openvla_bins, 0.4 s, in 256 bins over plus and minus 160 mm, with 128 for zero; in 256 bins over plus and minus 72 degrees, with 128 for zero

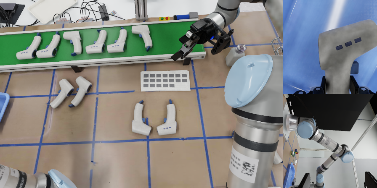R 116 -142 599, -74 57 -36, 11 -42 -90, 88. L -812 70 835, 5 38 92, -94 34 -9, 40. Camera 815, -5 -40 -91

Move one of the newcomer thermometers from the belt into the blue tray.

128 128 128 128 128 128 255 129 134 142 128 128 128 1
